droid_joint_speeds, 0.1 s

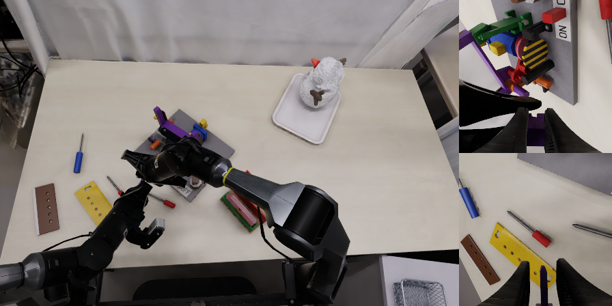R joints 56 116 -89 16 42 65, 250 135 145, 11 48 -87, -29 -82 -49, 20. L joints -73 66 -17 82 42 -4, 209 137 154, 78 -23 -58, -37 57 -73, 12. Camera -3 0 859, 41 -11 -91, -2 -99 11

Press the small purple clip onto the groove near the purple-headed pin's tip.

[-0.09, -0.36, 0.15, -0.13, 0.04, -0.01, 0.80, 0.00, 0.00, 0.00, 0.00, 0.00, 0.00, 1.00]
